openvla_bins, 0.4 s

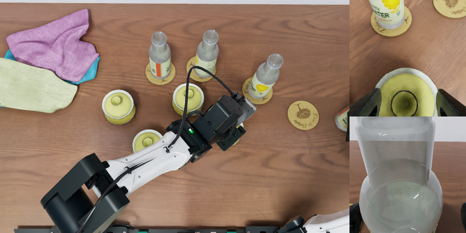R 526 -7 874, -10 -85 51, 100 -7 6, 90. L 152 13 845, 53 -16 83, 62 74 -26, 52. Camera 913, 2 -34 -94

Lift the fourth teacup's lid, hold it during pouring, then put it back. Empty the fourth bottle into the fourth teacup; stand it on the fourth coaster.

127 123 131 128 128 128 255 128 129 131 127 127 127 145
